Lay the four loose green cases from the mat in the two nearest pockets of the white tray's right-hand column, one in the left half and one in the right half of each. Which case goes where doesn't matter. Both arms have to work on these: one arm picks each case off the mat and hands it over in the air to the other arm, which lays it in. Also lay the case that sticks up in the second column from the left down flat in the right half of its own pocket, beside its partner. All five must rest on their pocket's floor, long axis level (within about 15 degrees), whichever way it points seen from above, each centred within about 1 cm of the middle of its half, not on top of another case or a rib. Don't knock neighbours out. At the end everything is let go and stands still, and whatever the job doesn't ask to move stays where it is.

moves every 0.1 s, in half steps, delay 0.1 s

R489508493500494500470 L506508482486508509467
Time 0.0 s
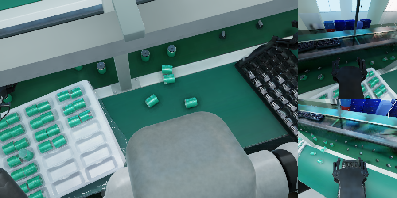C570 R594711380449558563578501562072e623715272 L400711352495529596600501505073e437732230

R480516488499488498470 L510516465473518515466
R465528480499480498480 L512520443459526523478
R457534476499474498500e522472477 L517524429449532529495
R449542472497470497500e529462476 L515528430447536533500
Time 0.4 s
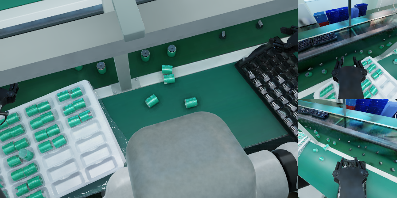C570 R587715377441558556569500573043e624713271 L404716342507554584598514484040e422721223

R449552470496468493500 L512532436447536533500
R443550469495468494500 L507542442444534533500
R442548468495468494500e530458509 L506548451446534535500
R442546470494466492500e540442516 L506554451446534535500e423340523
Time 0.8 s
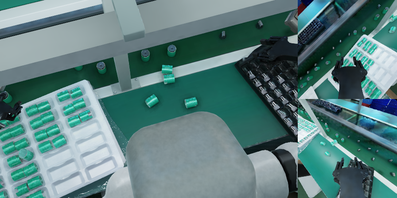C570 R577723372433561543553498585043e628707270 L406722331509580559587523456040e403698219

R446552469490466488500 L508556450446536535500e438334541
R445550471491468486500 L509550438446536535500
R442546470493468488500 L511544426444536533500
R447540474494470492500e525442552 L514534416447538533500
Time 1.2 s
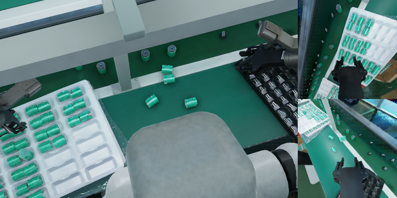C570 R565733366430568522531500595043e635698276 L408732320498597523566519428040e392668227

R454536476495474494500e524438551 L519526407447538533500
R472534479495482494500 L517522426456530526500
R478524482496486495500 L510518450467524520500e520410577
R489512493499492498500 L507512474482512510500e515444547
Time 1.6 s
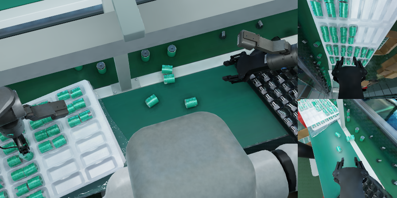C570 R556740361431572508514502599043e638689284 L412737304480598493545503411040e391648240

R497502500 L497502490494504505500
hold
hold
hold
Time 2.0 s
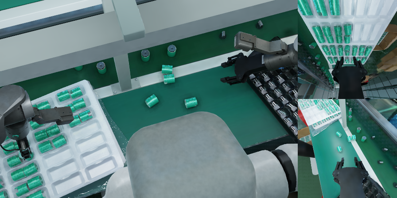C570 R556740361431572507512502599043e638687287 L412737302476597489541499409040e393642246

hold
R483514488500494500500 L496518501497500500500
R465528477501486502500 L494534502496502498500
R453538466501478502500 L491554502495502497500
R448542462501476502500 L489564499495502497500
R441550458500474500500 L491558495493500498500
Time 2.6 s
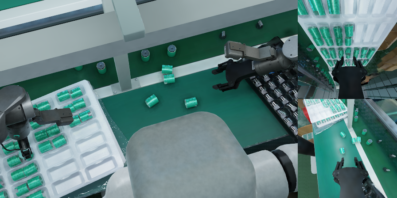C570 R547747355429571498498501600043e637688291 L410747303477596486540497409040e392644250

R433554454501470502500 L494546492e498514520
R438544460503474503500 L495532497
R449534470501480502500 L496524495
R473516483498490501500 L497514497
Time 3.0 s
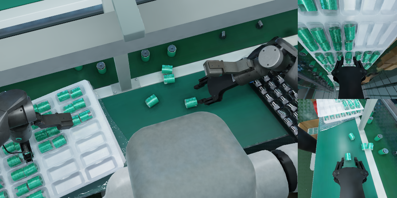C570 R537756347431571487482500598043e634695296 L408754302478596484541495409040e392647253

R489502496 L502504499
hold
hold
hold
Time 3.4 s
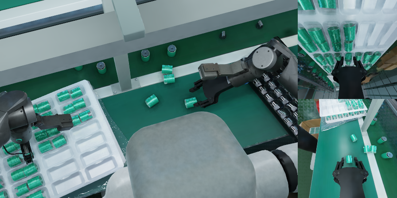C570 R534758346431571485479501598043e632698297 L408755302478596484541494409040e392647253

hold
R500504500 L501500502502500499478
R500506500500498500500 L500500500502500499478
R500508500 L500500500500500500486
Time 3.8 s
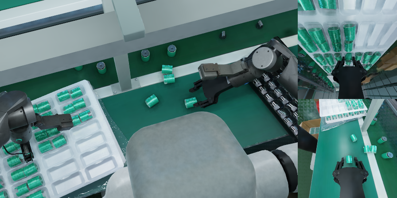C570 R534758346431570485479501598043e632698297 L408755302478596485541495409031e392648253

R500508503503498500500 L500500500500500500489
R501510502503496500500e500492510 L499492498505500491489
R501512502e500492513 L497484500511500478489
R503514503499498498500 L497484500515498472490
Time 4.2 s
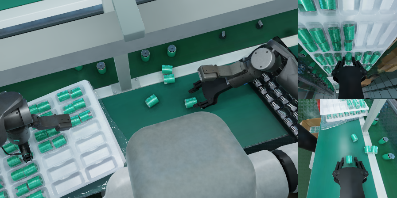C570 R534760346431570484477500597043e631698298 L409753301485598487539494408030e391652245

R501514502500496500500 L496488501517496470490
R498514501 L498494501512496477490
R500514500 L502496506508496485490
R500510500 L501496504507498489490
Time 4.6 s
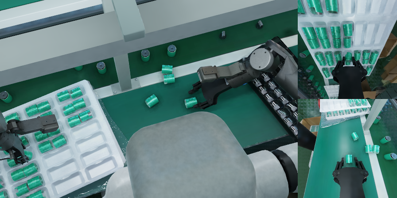C570 R534763346431570482475500597043e630699299 L408752301500600495540495408030e391663229

R501510502e500492510 L501498504507500489490e510550471
R500510503500498500500e500492513 L500500503512498480490
R503510503 L497500497514498470490
R501508502 L492504491516496463490
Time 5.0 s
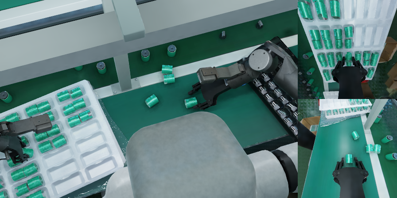C570 R534765346431570482474500597043e630699300 L408751302512599502539497408030e393673222

R500508500 L492504494519494461490
R500508500 L491504495521494459490
R500508500 L492506496521496457490
R500508500 L491510495521496457490e502494490
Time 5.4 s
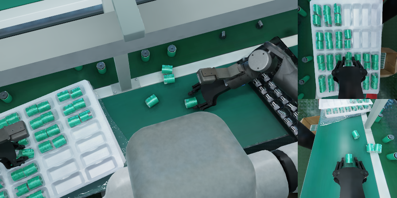C570 R535766346431570481474500597043e630699300 L408751301541590516539499408030e398680214

R500508500 L489514493521494457490e493478504
R500508500e501494507 L487520487511496470490
R500510500e500492510 L491522489506498482490
R501508502 L496514495504500489490
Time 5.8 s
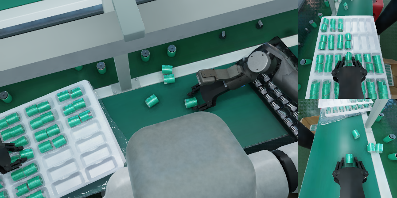C570 R534768346431570481474500596043e630699301 L407754301564571529541500409030e397677214

R501506502 L497512497504500492490e487474519
L497508500e490478513
L498508494
L500502497
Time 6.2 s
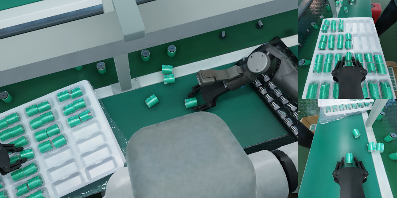C570 R535769346432570481474500597043e630699301 L407755301566568531541501409030e395675217

L502502496
L500502497
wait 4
R500500500500500500474 L500502497497500500514
R500500500500500500474 L500502497497500500512
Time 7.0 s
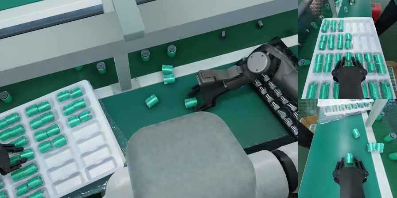C570 R535769346431570482474500597034e630699301 L407755300567568530541500409032e395675217

R500500500500500500484 L500500500500500500508
R500500500500500500489
R497474500500498500489 L494478499
R496448498500498500489 L490460498e506496485
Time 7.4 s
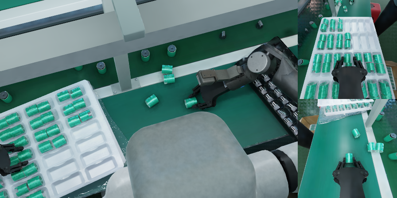C570 R535768346431570481474500596029e630698301 L407755300567569529541499409040e396675216

R463434487514488504490 L526452512498488491500e509496477
R433434472526476507490 L565456522490480485500
R406446459532466510490 L597472529490478482500
R395462457535464510490 L613482539493474479500
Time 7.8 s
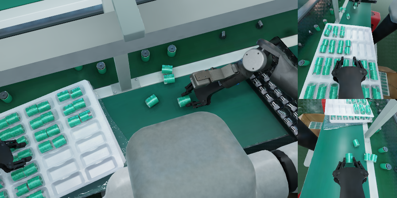C570 R525756343432571482463487592029e629698303 L414747303568565534550492414040e398675212

R390466451534462513490 L622484534485480473500
R391464450534462513490 L624482527479488465500
R392466452535462510490 L621480527476494465500
R392464452536462512490 L618478524473494465500
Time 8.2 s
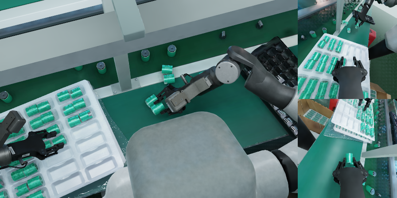C570 R501749334431570483441459569029e617708311 L441742312577552537558467425040e397674214

R394464453534462513490 L618482527477490469500
R398468452533464512490 L615488529481484477500
R420476463525472508490 L593490519485488482500
R440482469518478506490 L573492510490492485500
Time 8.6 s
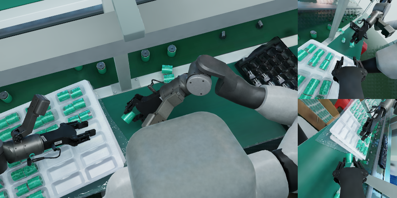C570 R482744326430569483432442544029e605714318 L461739318581543539558448437040e392669224

R471492487510490502490e475494523 L538500505495496494500
R492498494e496490514 L515502496
hold
hold
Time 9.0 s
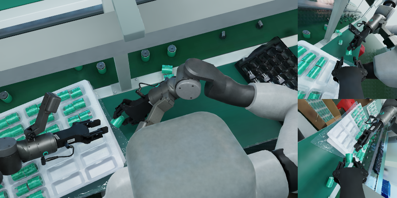C570 R477742323430569482430438535029e599715322 L468738319582541540557444440040e391666230

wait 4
L520506509497498500500
L539512519496496501500
L541514512
L535514508
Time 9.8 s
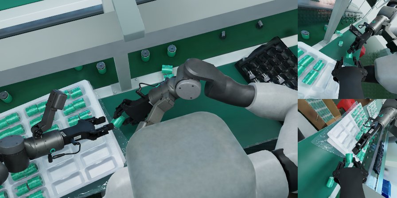C570 R477742323430569482430438536029e600714322 L473740322581542541558443442040e389663238

L525512508
L522510508
L511506507
L503502503
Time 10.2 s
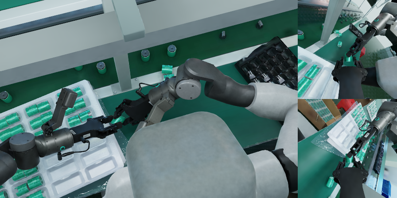C570 R477742323430569482430438536029e600714322 L477742323581542540558443442040e389662245

hold
hold
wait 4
L500498500500500500477
L500498500500500500477
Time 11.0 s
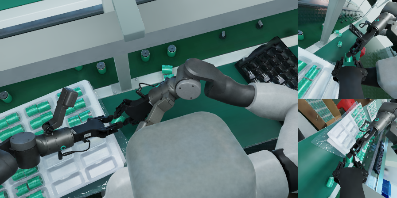C570 R477742323430569482430438536029e600714322 L477742323581542540558443442032e389662246

L499500498500500500486
L499500498500500500489
L500500500500500500489
L500500500500500500489
hold
R501500502502500499514
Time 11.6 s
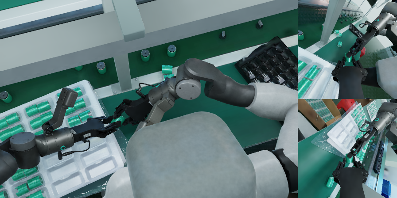C570 R477742323430569482430438536029e600714322 L477742323581542540558443442029e389662246

R501500502500500500513
R500500500500500500510
hold
R521484506e522476511 L482494481503504503490
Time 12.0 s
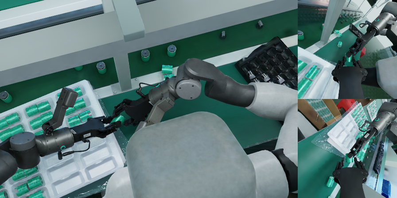C570 R477742323430569482430438536041e601713322 L477742323581542540558443442029e389663242

R540466514496502498500e537462511 L465488464506506508490
R556490539480512488500 L470496452518512516490
R563520560462522479500 L481506443528518521490
R561548574456528475500 L489512436529520523490
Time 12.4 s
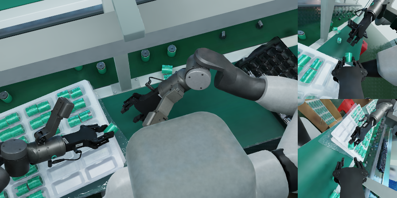C570 R488741329434571475429451550041e605709324 L472743312580548536557458429029e393668226

R551558574453530474500 L489512436529520523490
R547562570450528474500e492480522 L489514434532524526490e563546391
R545560567451528476500e487476531 L488520426533524530490e569532399
R542552556464522478500 L492526444526518522490
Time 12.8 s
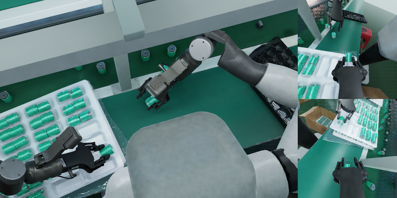C570 R496751341440571464434481573041e605707326 L469747299577555533549484414029e401677207

R529540541473516483500 L496532457517512514490
R512518521485508492500 L498520476508506506490e521508478
R504506507e500488510 L500506490e513510487
Re504488507
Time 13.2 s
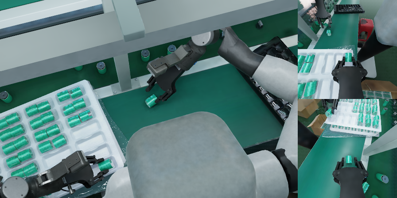C570 R501757347443570457440500580041e602705329 L468751292574558534543498410029e408679198

hold
hold
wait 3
R501518502 L501508502
R504534502 L501514502
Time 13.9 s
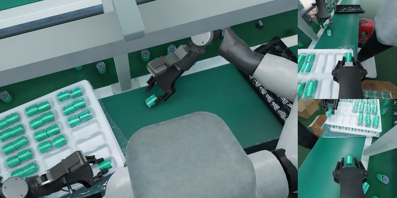C570 R501758348443570458440500580041e602704329 L468752292574558534543498410029e408679198

R503542497500498500500 L501514502
R500540497e496490511 L500512500
R500534497e497484513 L500512500e501512502
R506532501 L500512500e501514502
